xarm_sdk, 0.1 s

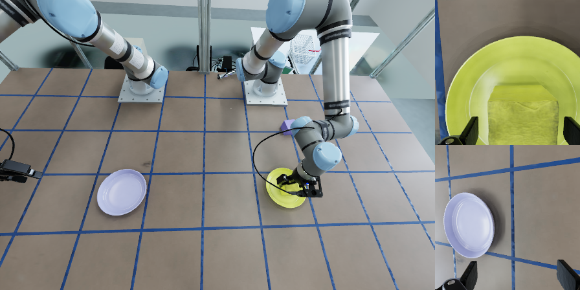R 638 -571 186, -1 46 -89, 0 -89 -46, 88. L 624 382 46, 0 0 -100, -3 -100 0, 86. Camera 865 12 815, -50 6 -86, 2 100 6
right.set_servo_cartesian([638.3, -571.3, 185.7, -152.9, 0.3, 0.2])
right.set_gripper_position(850)
left.set_servo_cartesian([624.0, 381.7, 45.9, -179.8, -0.1, -1.7])
left.set_gripper_position(834)

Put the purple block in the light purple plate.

right.set_servo_cartesian([638.2, -571.2, 185.6, -153.0, 0.3, 0.2])
left.set_servo_cartesian([623.1, 381.8, 72.1, -179.8, -0.1, -1.7])
left.set_gripper_position(850)
